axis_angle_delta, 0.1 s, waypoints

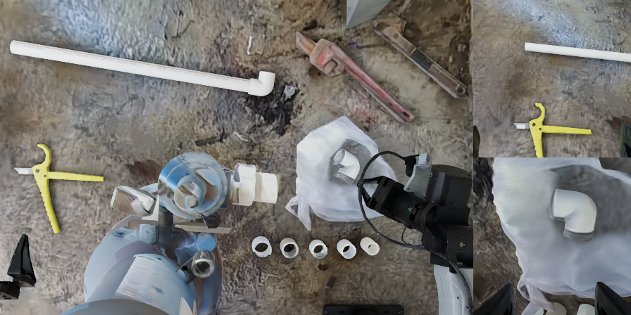R 350 -186 164, 20 37 -91, -38 -83 -42, 57. L 273 511 306, 84 0 -55, 1 -100 2, 98. Camera 497 129 1060, -10 -4 -99, 2 -100 4

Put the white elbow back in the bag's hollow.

done
